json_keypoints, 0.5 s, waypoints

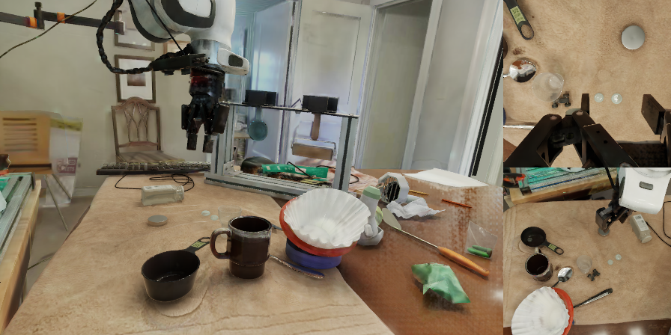R 424 13 173, -12 -12 -99, -31 95 -8, 56. Camera 209 -652 295, 45 86 -22, 89 -45 7
{"arm": {"points": [438.3, 27.4, 290.9, 436.4, -23.2, 175.6, 412.5, 48.8, 169.5]}}

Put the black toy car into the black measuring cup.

{"arm": {"points": [533.3, -40.4, 182.8, 526.7, -86.3, 65.8, 491.1, -19.6, 66.1]}}
